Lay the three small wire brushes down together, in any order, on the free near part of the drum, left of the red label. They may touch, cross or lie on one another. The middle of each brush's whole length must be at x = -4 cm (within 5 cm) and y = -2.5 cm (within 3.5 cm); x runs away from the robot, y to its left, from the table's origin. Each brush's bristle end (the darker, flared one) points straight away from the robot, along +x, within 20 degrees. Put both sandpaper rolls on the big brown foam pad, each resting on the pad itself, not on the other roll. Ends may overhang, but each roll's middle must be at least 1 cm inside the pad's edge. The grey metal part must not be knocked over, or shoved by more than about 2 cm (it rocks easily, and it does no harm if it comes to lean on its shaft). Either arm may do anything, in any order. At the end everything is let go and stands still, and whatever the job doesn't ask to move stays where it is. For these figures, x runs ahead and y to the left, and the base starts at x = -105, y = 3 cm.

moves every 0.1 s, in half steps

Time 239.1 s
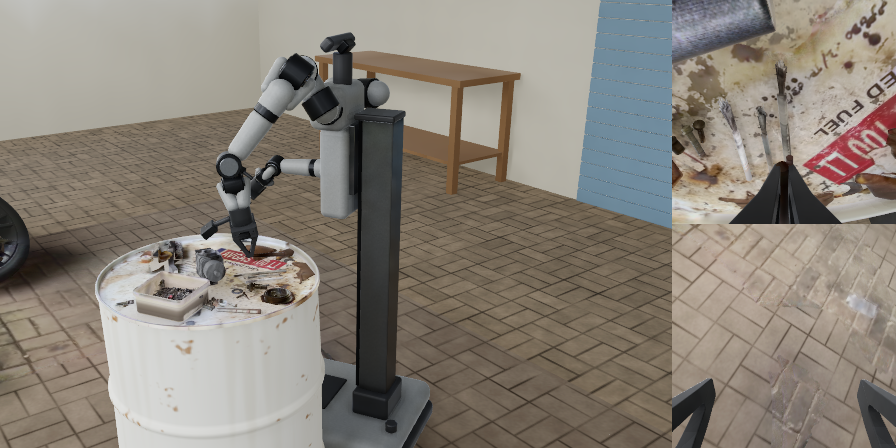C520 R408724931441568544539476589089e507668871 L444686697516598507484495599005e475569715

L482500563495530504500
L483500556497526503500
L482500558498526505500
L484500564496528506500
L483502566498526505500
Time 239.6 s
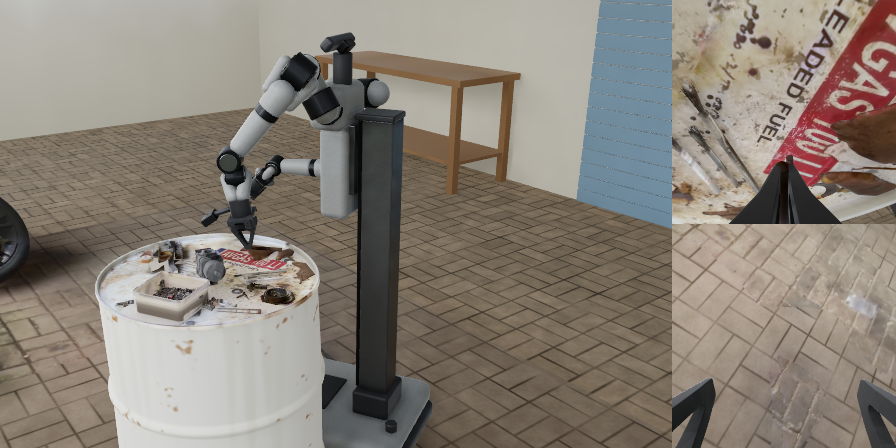C520 R408724931441568544539476589089e507668871 L442687710515599502505497600005e477569715

L480502563498526505500
L479504566498528505500
L480504570500528504500
L481510561500524504500
L485514550498518505500
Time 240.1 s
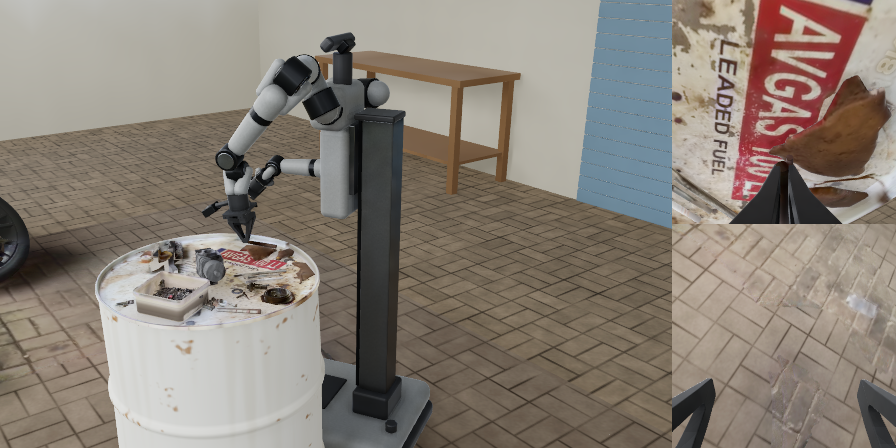C520 R408724931441568544539476589089e507668871 L437688726512599498529499596005e473571714

L487516545499514503500
L492514536501510502500
L493512529501508502500
L493508525499506503500
L496506521499506503500
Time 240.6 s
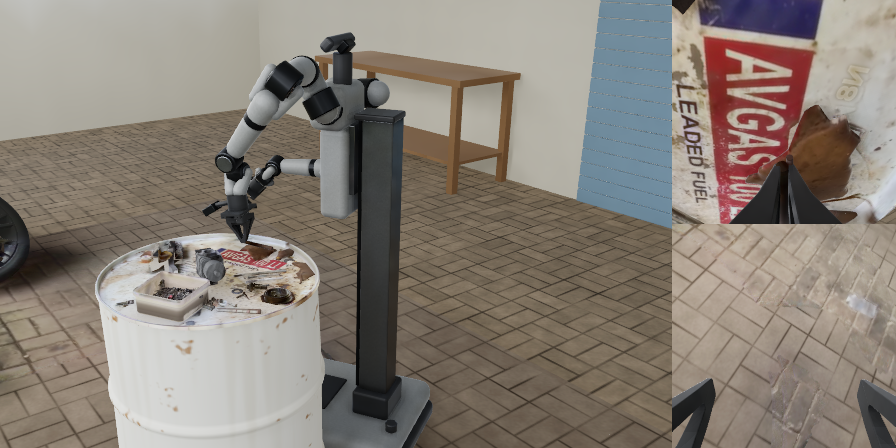C520 R408724931441568544539476589089e507668871 L435691733511599496537500593005e468574715

L497508512
L498512505
L501516502
L499516498
L498512496
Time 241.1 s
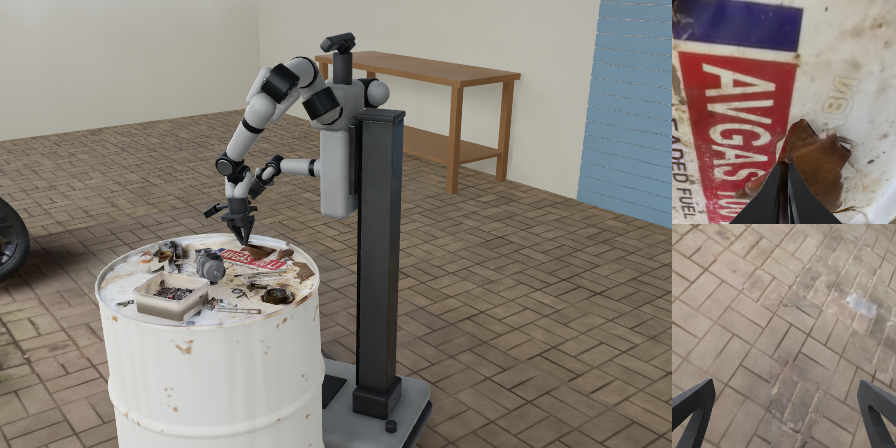C520 R408724931441568544539476589089e507668871 L435694735511599497538499592005e465576715

L498506496
hold
hold
hold
hold
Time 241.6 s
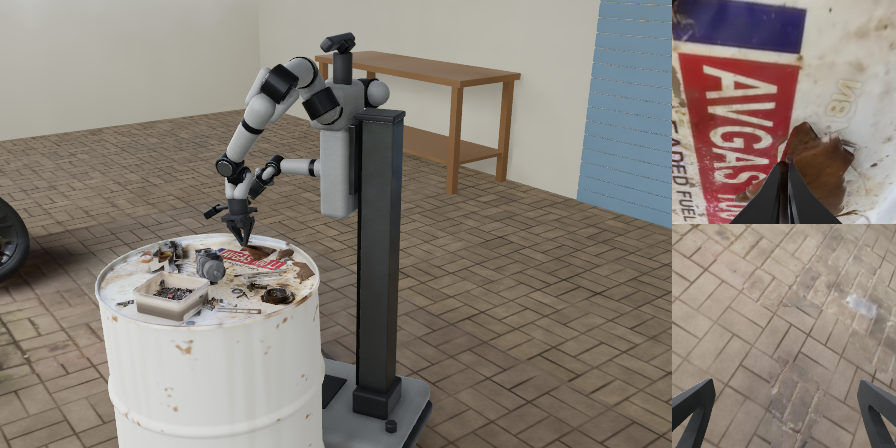C520 R408724931441568544539476589089e507668871 L435695735510599497538499592005e465576715

hold
hold
hold
L500500500500500500516
L500500500500500500516
L500500500500500500510
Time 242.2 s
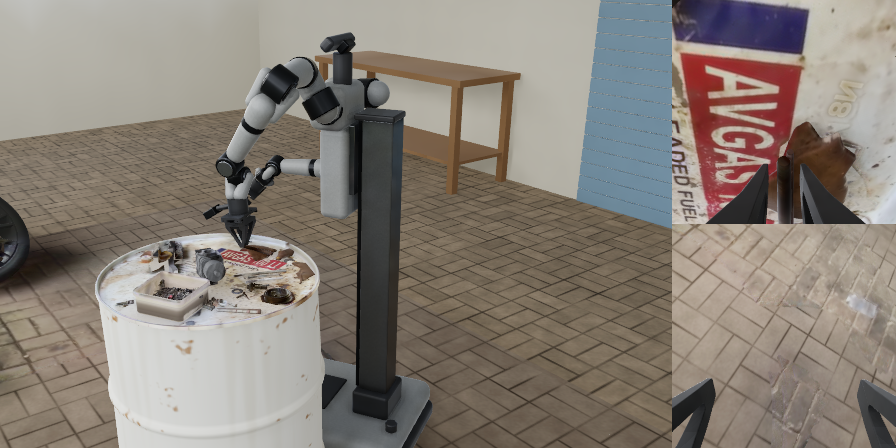C520 R408724931441568544539476589089e508668871 L435695735510599496538500592019e465576715

hold
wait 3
L502480499
L501462497
L502456471501498502500
L503462446502494504500
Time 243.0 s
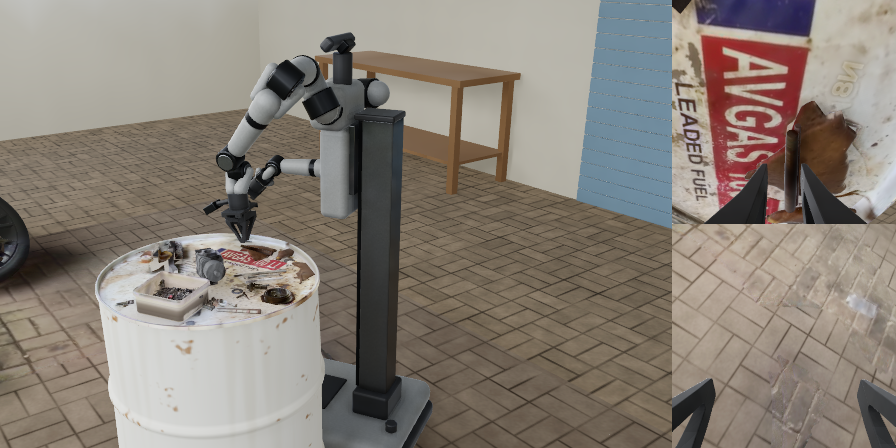C520 R408724931441568544539476589089e508668871 L435690733510599496538499593020e469573715

L504474450502494504500
L505484446502494504500
L507490436502496504500
L506490425502494504500
L505490428502492505500
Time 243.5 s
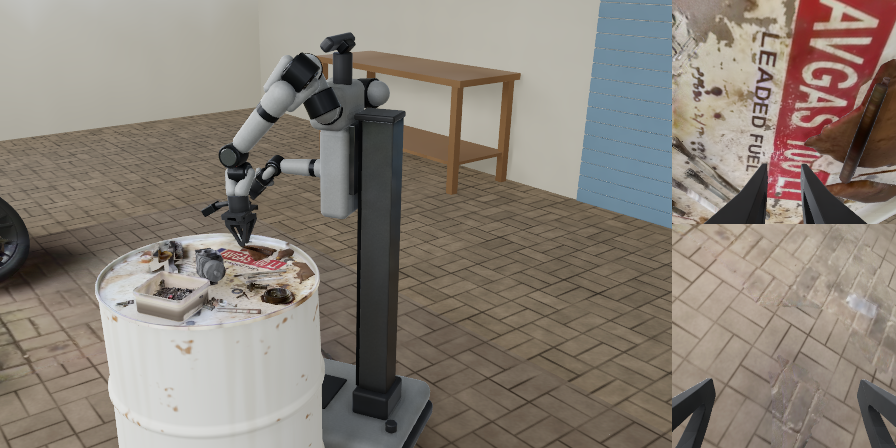C520 R408724931441568544539476589089e508668871 L437687716507600498533500594020e479569714

L504492429502492505500
L506492430502494505500
L506492430502494505500
L508494429502494504500
L506494430502494504500
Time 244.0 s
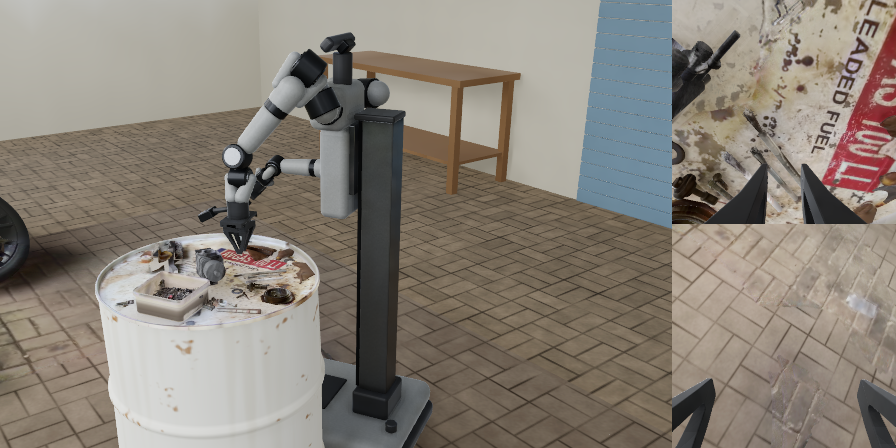C520 R408724931441568544539476589089e508668871 L438685698502600499528500596020e483567715

L509498431502494504500
L511498430502494504500
L512498429502494504500
L511500430502494504500
L511504430502494504500
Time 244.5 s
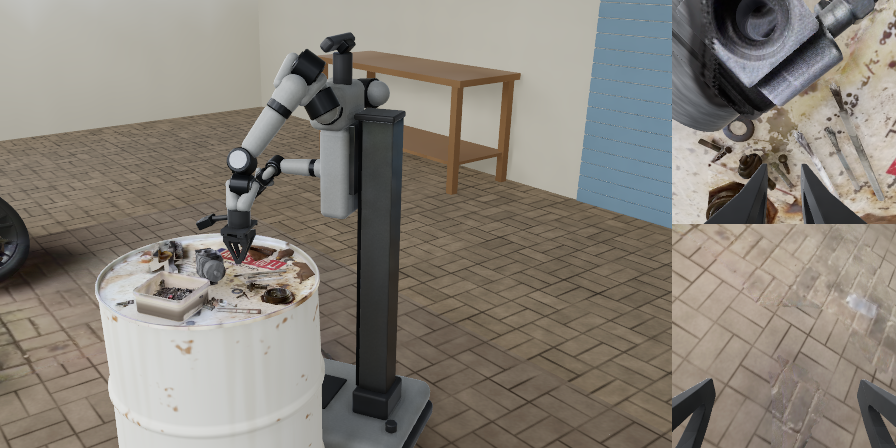C520 R408724931441568544539476589089e508668871 L440684679497600499522501598020e481567715

L510504434503494501500
L507508440505494502500
L503508437504494505500
L508510438503494503500
L506512438503494503500
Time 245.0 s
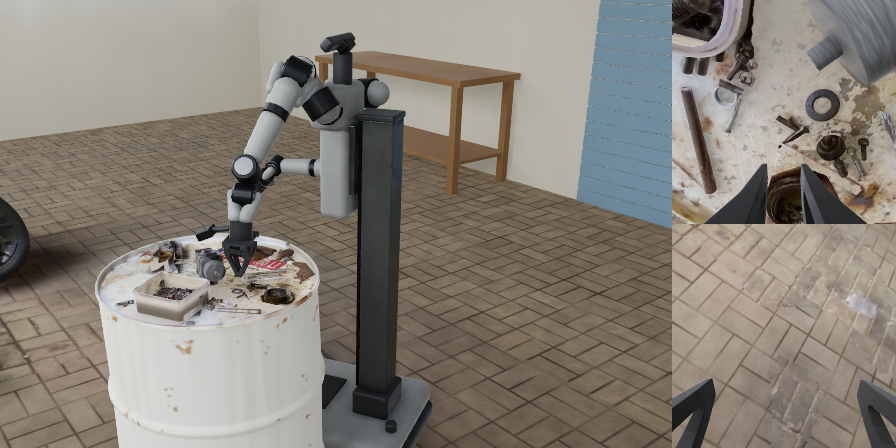C520 R408724931441568544539476589089e508668871 L441685660494600499517502599020e474571715

L503514442503494503500
L505514446
L503512468504498500500
L502516479
L502520479504498500500
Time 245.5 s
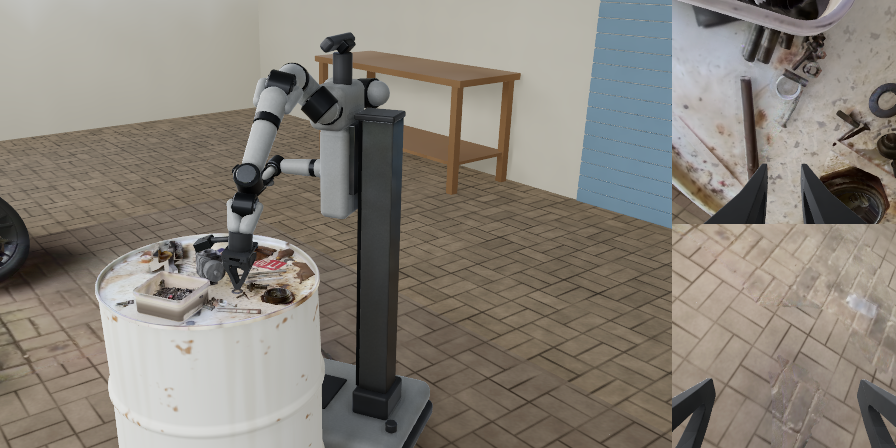C520 R408724931441568544539476589089e508668871 L442687648491600500514501599020e465579714

L501518478
L504518485502498499500
L502514490
L501512493
L499510492503498501500
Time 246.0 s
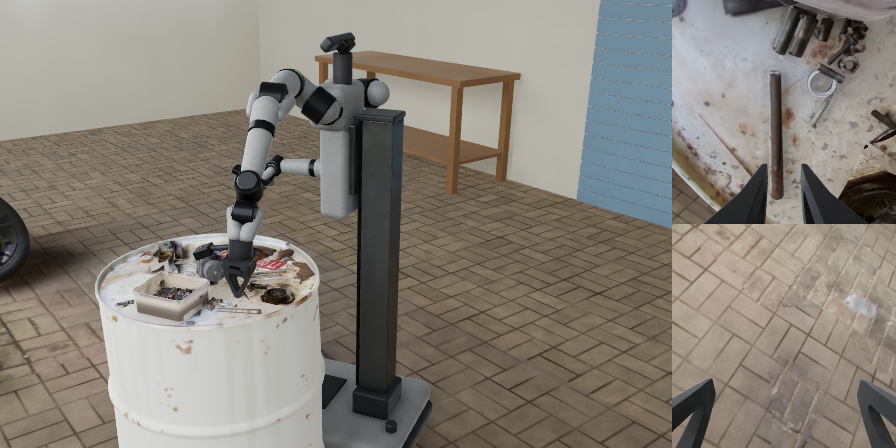C520 R408724931441568544539476589089e508668871 L443690643492600499512502599020e460586714

L497510493
L498510495
L495508498
L496506502
L493504505
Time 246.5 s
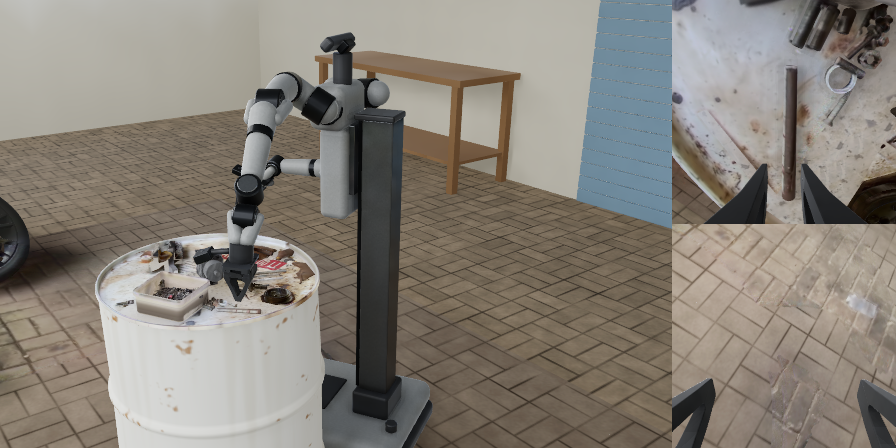C520 R408724931441568544539476589089e508668871 L443691641492600499512502599020e458590714

L492504506
L492502508
L494502507
L494502507
L493502505
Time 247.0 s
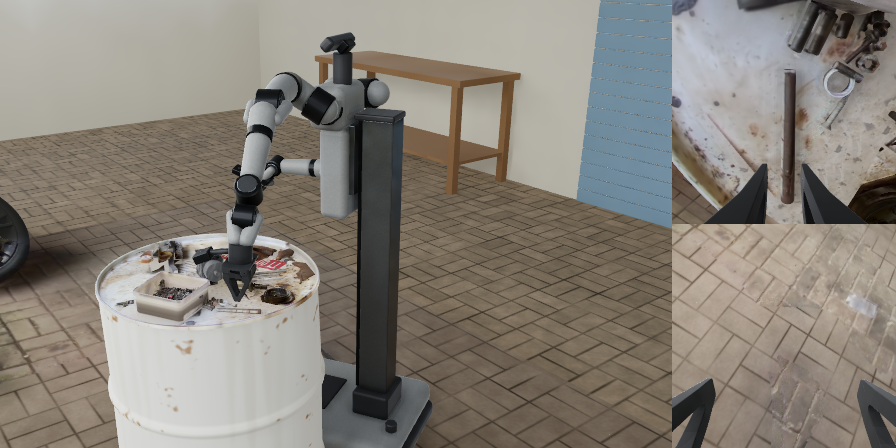C520 R408724931441568544539476589089e508668871 L443691641492600499512502599020e458590714

L497500503
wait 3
L503514501503500501500
L501526502
L505532502
L503526503
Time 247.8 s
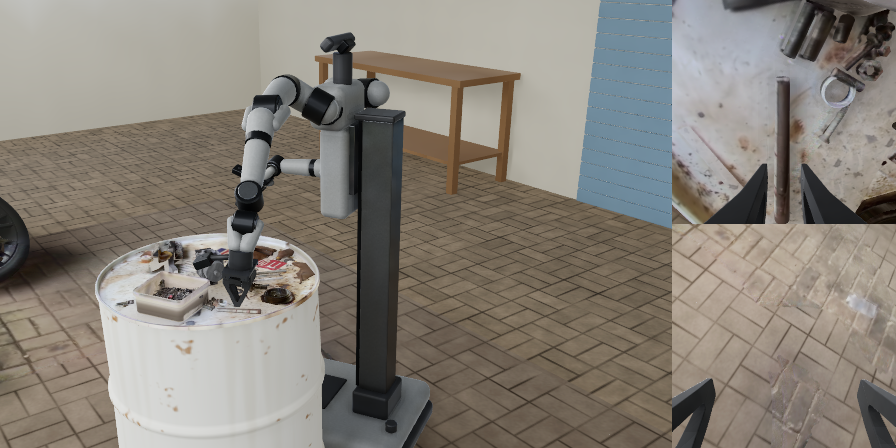C520 R408724931441568544539476589089e508668871 L442695642491600502512500599020e457594714

L502518499
L501514497
L501512497
L501512497
L500512496
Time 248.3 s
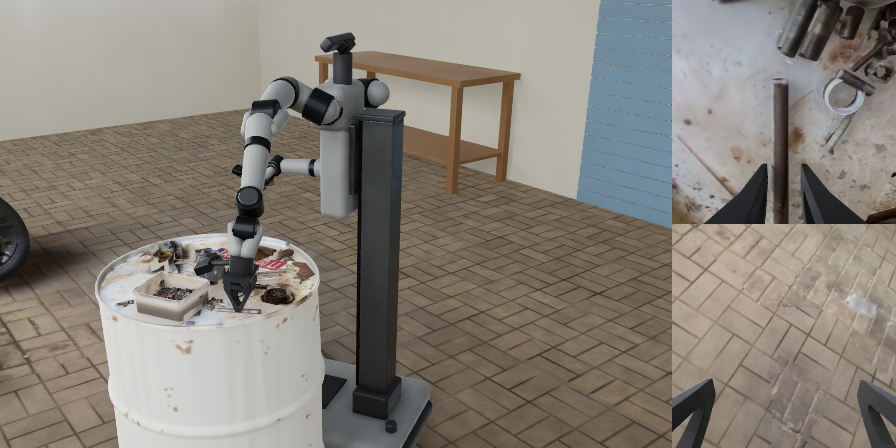C520 R408724931441568544539476589089e508668871 L443699642491600502512499599020e456597714

L501510497
L502506499498500501487
L499502498498500501487
L500500496498500501494
L501500497
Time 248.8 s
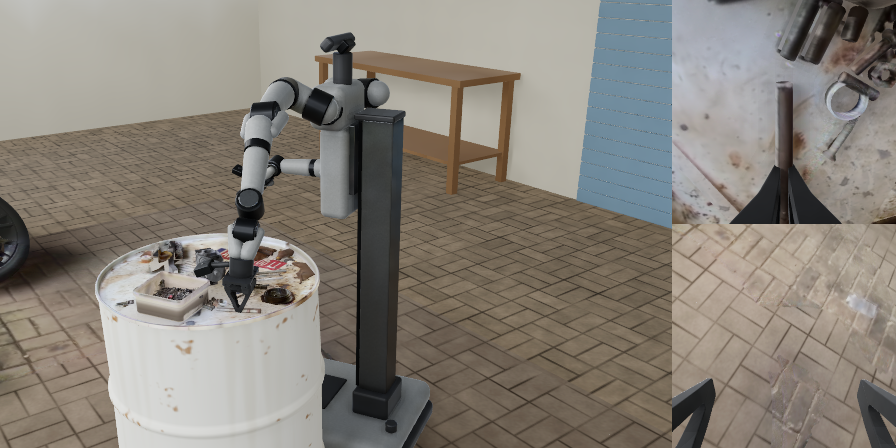C520 R408724931441568544539476589089e508668871 L443700642490600502512499599005e456598714

hold
hold
hold
hold
hold
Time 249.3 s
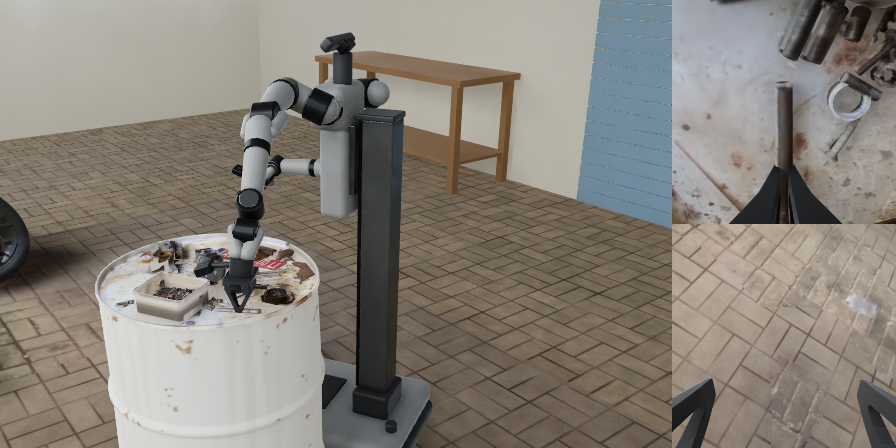C520 R408724931441568544539476589089e508668871 L442700642490600501512500599005e456597714

hold
L501482497
L503462497
L509434505
L519410505500502500500
L520408531498504505500
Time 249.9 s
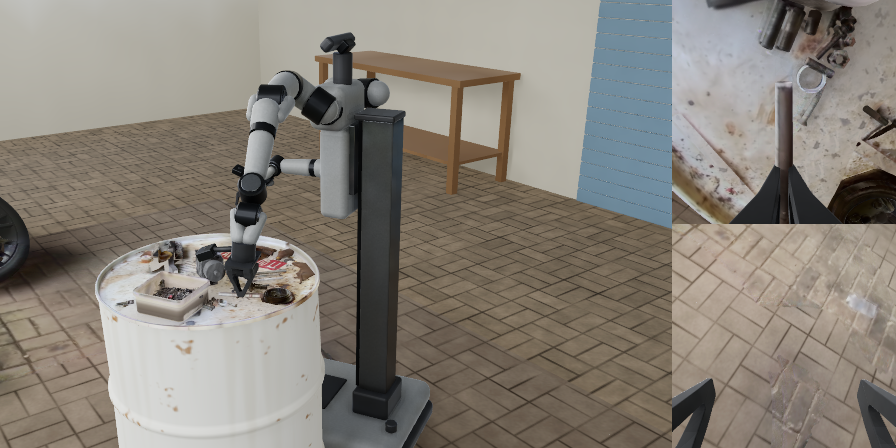C520 R408724931441568544539476589089e508668871 L444691645490599503514498599005e460587714

L523418558499504507500
L515450574501506506500
L505468566499504507500
L501480563498504505500
L503490566499504503500
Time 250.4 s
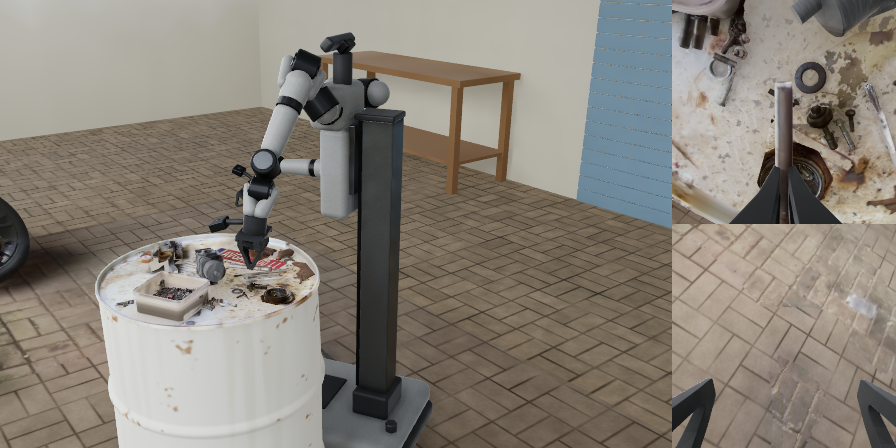C520 R408724931441568544539476589089e507668871 L448681662487599504518499598005e480567716

L502494565499504503500
L507494560498504501500
L504496564498504501500
L500498565499506503500
L502502565
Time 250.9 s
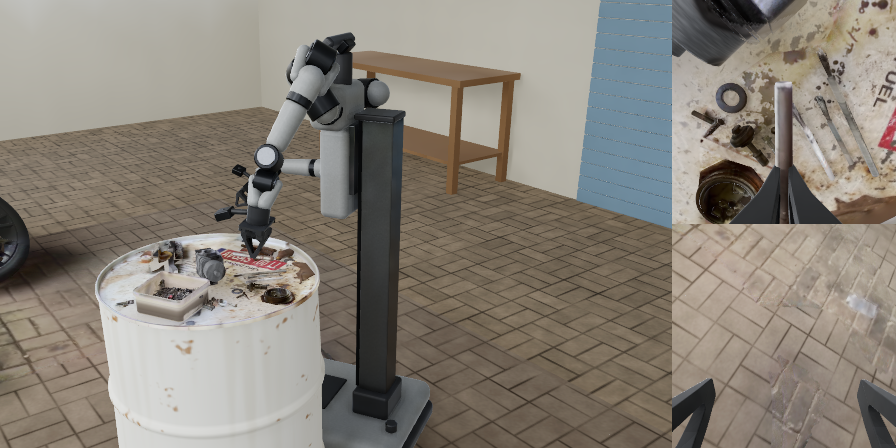C520 R408724931441568544539476589089e507668871 L448681682485599505524499597005e490561718

L503502562500504500500
L503502566500506500500
L502502565
L504504564498504501500
L504506564498506501500
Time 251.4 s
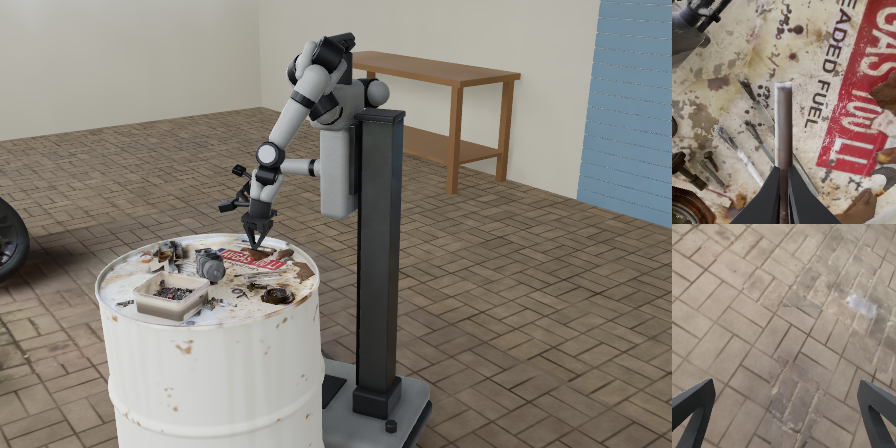C520 R408724931441568544539476589089e507668871 L447682700483598506528499596005e494559720

L507506565
L502508565500506500500
L501510567
L503512566500506500500
L499516568501506502500
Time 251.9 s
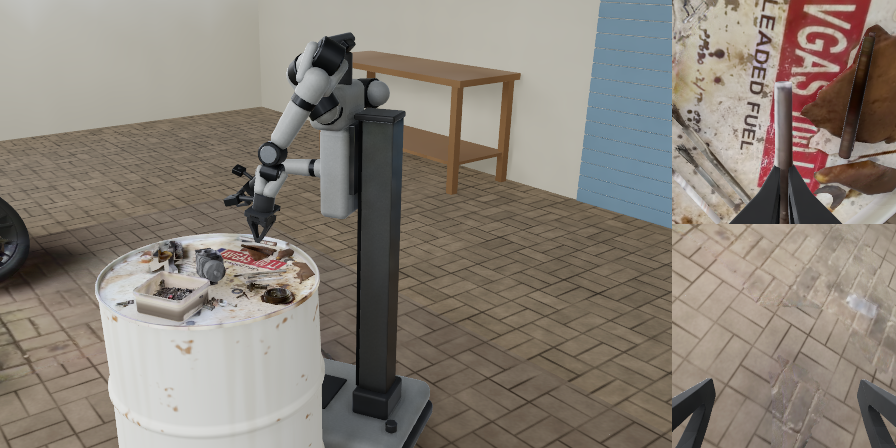C520 R408724931441568544539476589089e507668871 L447684716483598506532500595005e494560720

L498520571501506502500
L496520570501506502500
L495524563
L498528549502504499500
L502526539
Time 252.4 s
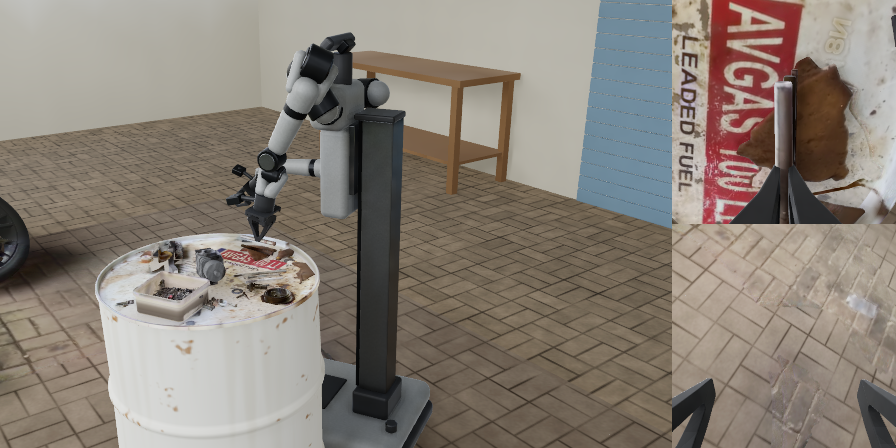C520 R408724931441568544539476589089e507668871 L445689731481598507536500593005e488564717

L503522531
L502518525502502499500
L503514523
L506510513
L505512507
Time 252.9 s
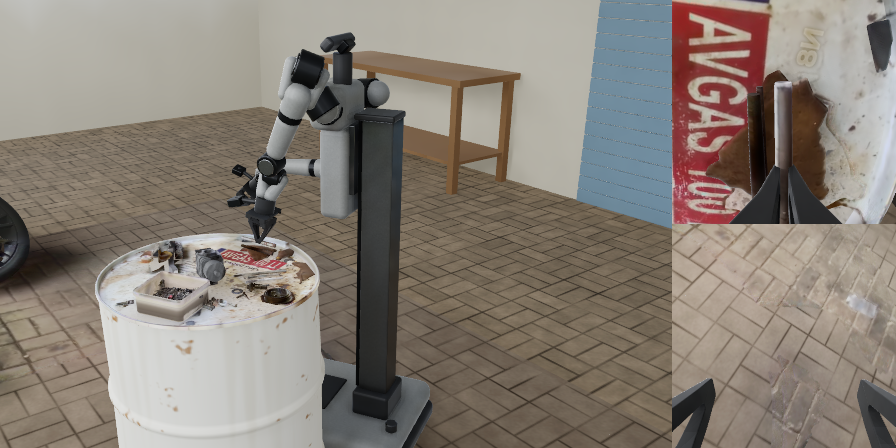C520 R408724931441568544539476589089e507668871 L445693736481598508538500593005e482567716

L505516502
L506518499
L506520493
L505516496
L507510495
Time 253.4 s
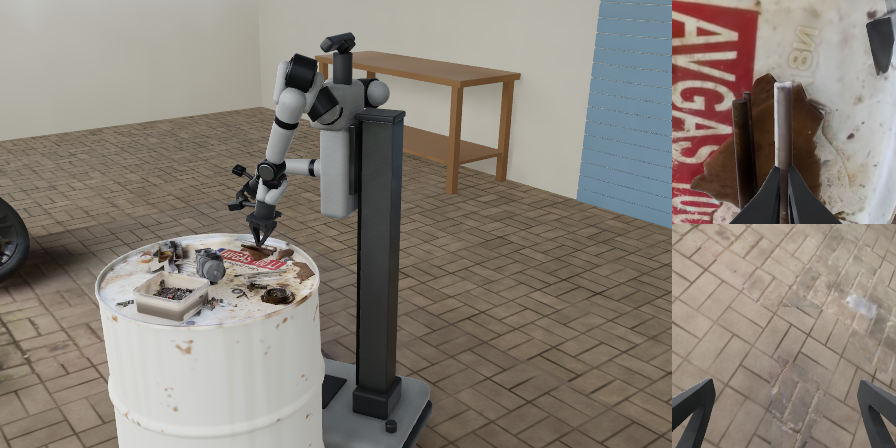C520 R408724931441568544539476589089e507668871 L445696737481598509538499593005e479569715

L504504494
L504502494
L504502494
L504502494
L504502494
L503502497
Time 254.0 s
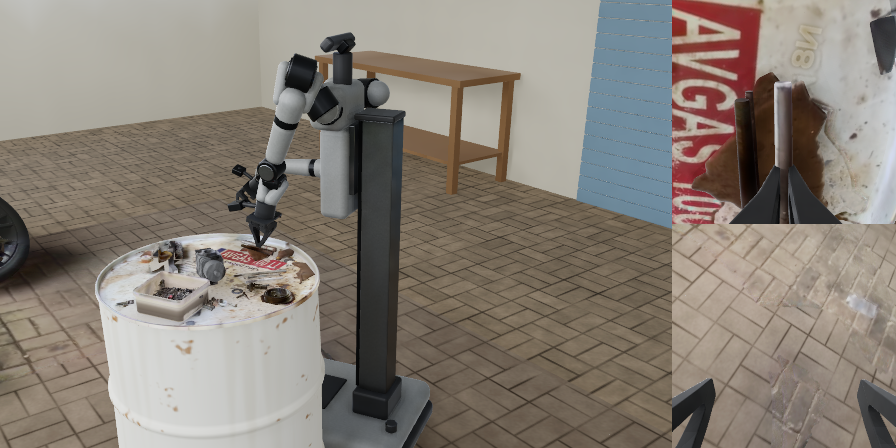C520 R408724931441568544539476589089e507668871 L445696737481598509538499593005e479569715

L504502498
hold
hold
hold
hold
L500500500500500500515
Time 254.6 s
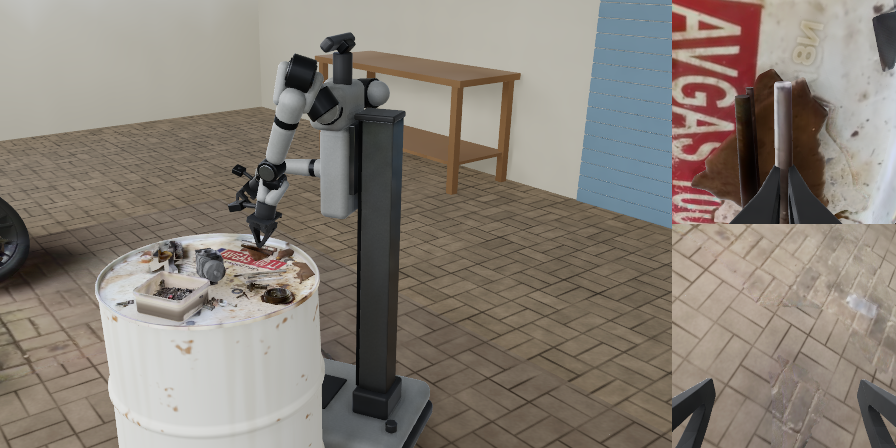C520 R408724931441568544539476589089e507668871 L446696736481598508538499593005e478569715

L500500500500500500515
L500500500500500500509
hold
hold
hold
L500480500
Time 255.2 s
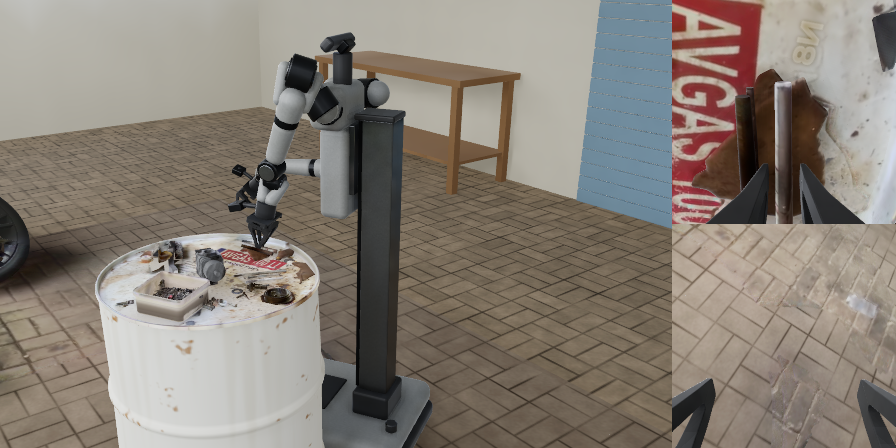C520 R408724931441568544539476589089e507668871 L446696736481598508538499593019e478569715

L500462500
L495434493500500500540
L490418482499502503540
L492404466497500503540
L498402460497500499538
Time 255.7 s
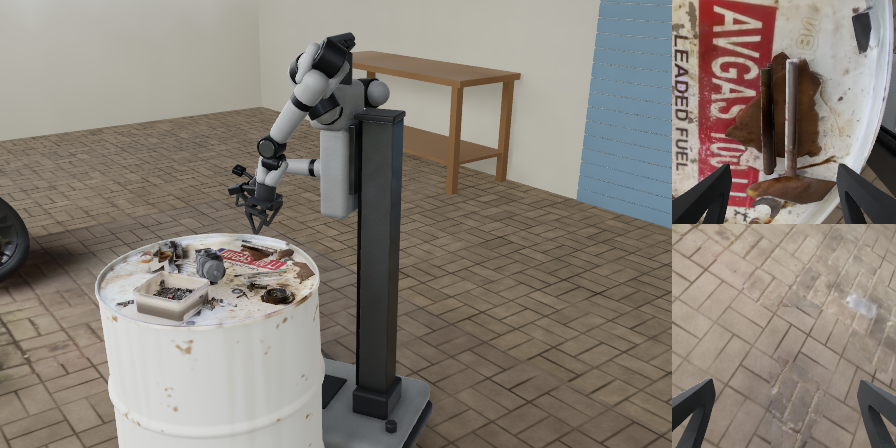C520 R408724931441568544539476589089e507668871 L447679732485599508537498593071e498560720

L495398463497500499526
L498396470498500501511e609492540
L500436485e573504522
L493474494
L495496504
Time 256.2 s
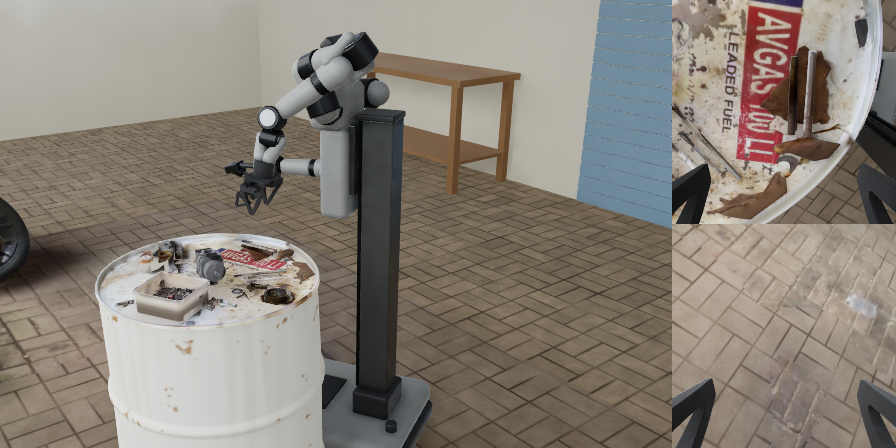C520 R408724931441568544539476589089e507668871 L447664727485599506536499593089e515557727

L495498504
L495498504
L497498503
hold
hold
hold
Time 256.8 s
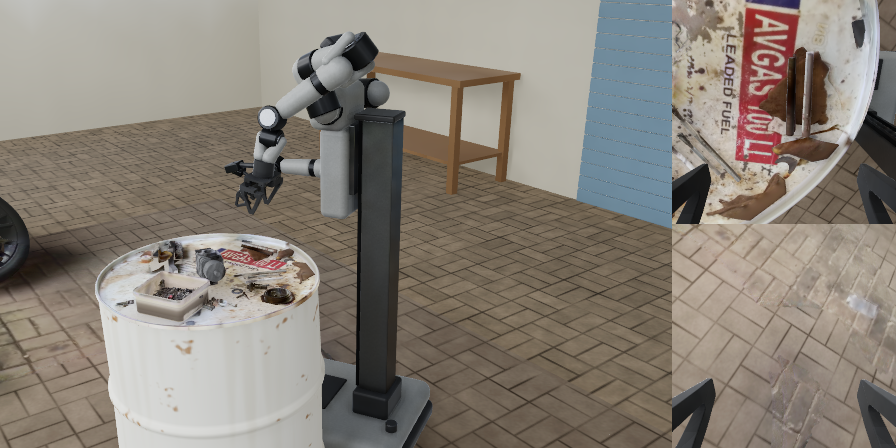C520 R408724931441568544539476589089e507668871 L447664727485599507537499593089e515557727

hold
hold
hold
hold
hold
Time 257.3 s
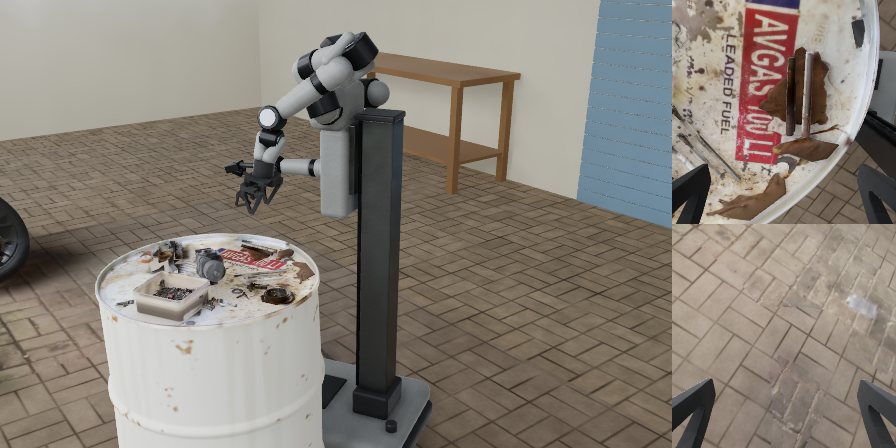C520 R408724931441568544539476589089e507668871 L447664727485599507537499593089e515557727

hold
hold
hold
hold
hold
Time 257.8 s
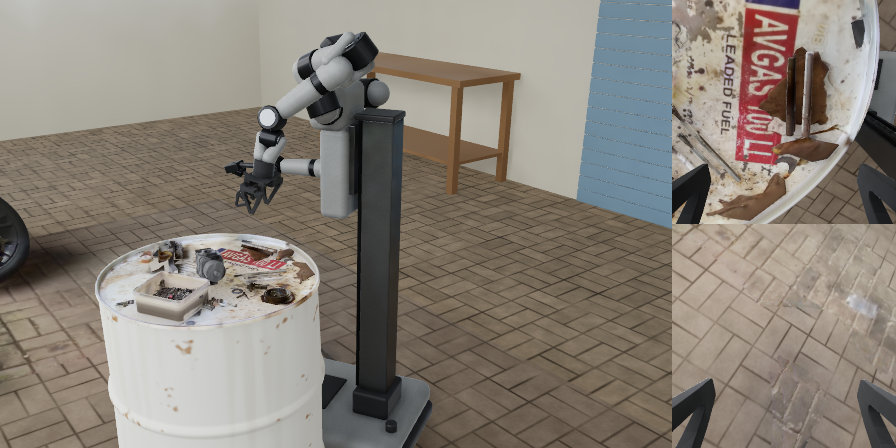C520 R408724931441568544539476589089e507668871 L447664727485599507537499593089e515557727

done
